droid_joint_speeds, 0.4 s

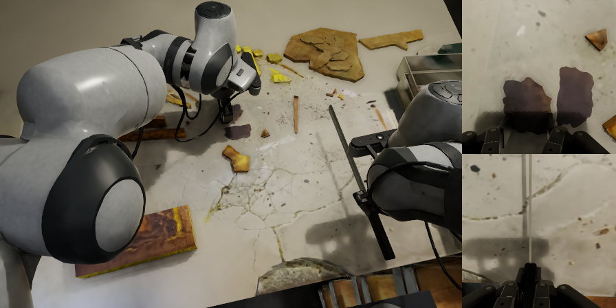R joints -2 -21 -3 -169 -3 135 -5, 265 -332 97, -20 0 -98, 4 -100 0, 17. L joints -17 52 -16 -78 12 128 53, 636 -55 19, -4 -4 -100, -100 -4 4, 47. Camera 147 21 772, 43 -8 -90, -19 -98 0

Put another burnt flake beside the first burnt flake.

[0.00, 0.00, 0.00, 0.00, 0.00, 0.00, 0.00, 1.00, -0.01, 0.01, 0.01, -0.01, 0.00, 0.03, -0.01, 0.60]
